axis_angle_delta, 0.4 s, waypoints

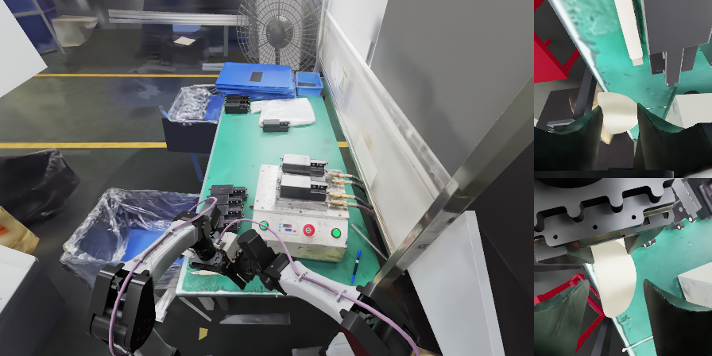R 252 44 104, 38 66 -65, 86 -50 -1, 65. L 266 87 91, -5 -8 -100, 96 -27 -2, 40. Camera -70 -49 863, 69 -3 -73, -6 -100 -2

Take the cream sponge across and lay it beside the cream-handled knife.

right position: -1.4 -5.7 3.0; rotation: 0.13 -0.30 -0.95 4.5; gripper: 6.8
left position: -0.7 3.1 -0.6; rotation: -0.02 -0.20 0.98 5.7; gripper: 0.0
